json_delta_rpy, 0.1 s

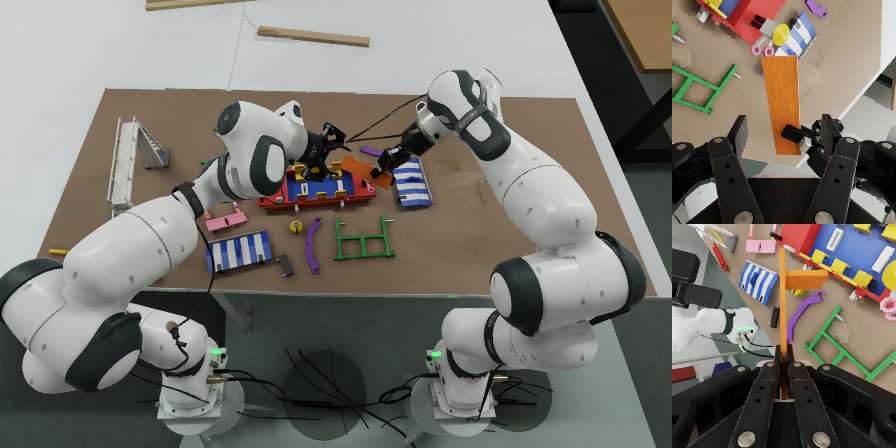R 407 -123 260, -27 67 -69, 47 -54 -70, 6. L 414 -31 302, 26 -62 -74, 66 -44 61, 65. Camera -189 -7 1126, 46 -1 -89, 0 -100 2

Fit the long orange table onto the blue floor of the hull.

{"right": {"position": {"x": 0.4, "y": 3.6, "z": 2.8}, "rotation": {"roll": -0.1, "pitch": 0.9, "yaw": -1.0}, "grip": 0.00}}
